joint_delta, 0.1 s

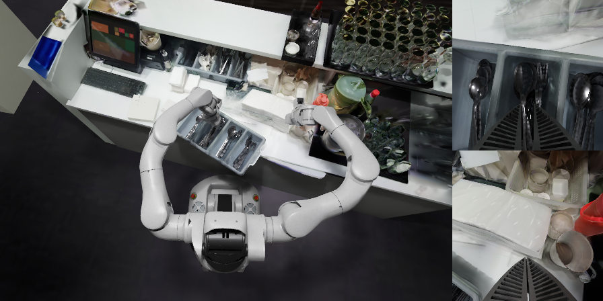R joints 47 -67 -125 -97 134 -46 -38, 608 -349 213, 42 0 -91, -1 -100 -1, 0. L joints -30 14 120 -56 -138 61 26, 614 75 121, 18 -3 -98, -42 -91 -4, 16. Camera -49 8 1393, 37 -1 -93, 2 -100 1

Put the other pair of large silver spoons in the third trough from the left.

L498491523514506499475499
